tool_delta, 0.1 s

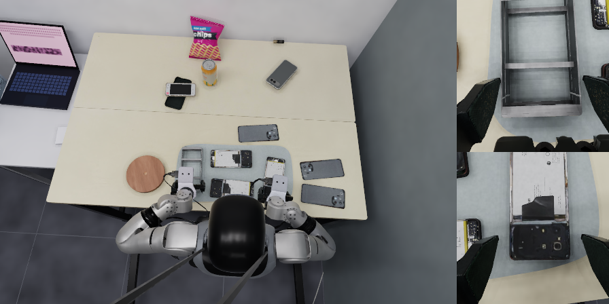R 176 967 203, 9 82 56, 99 0 -17, 80. L -127 967 236, 0 81 58, 100 0 -1, 81. Camera 1009, 1 94 34, 100 -1 0

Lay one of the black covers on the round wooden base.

R500500500500500500501 L500500500500500500501
